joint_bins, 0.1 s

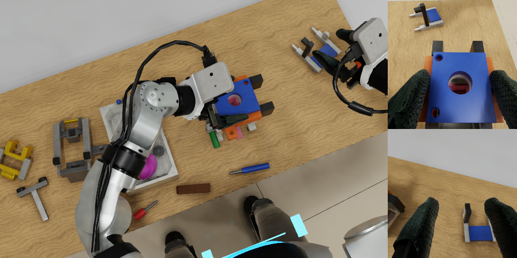R joints -1 -54 -31 -18 49 60 27, 325 -277 186, 85 29 -44, 32 -95 -1, 48. L joints -80 27 -64 28 -45 28 -55, 310 -93 144, -7 -81 -58, -100 9 -1, 62. Camera 85 78 951, 24 -10 -97, -38 -92 0

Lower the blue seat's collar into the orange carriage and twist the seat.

128 128 128 128 128 128 128 111 128 128 128 128 128 128 128 255
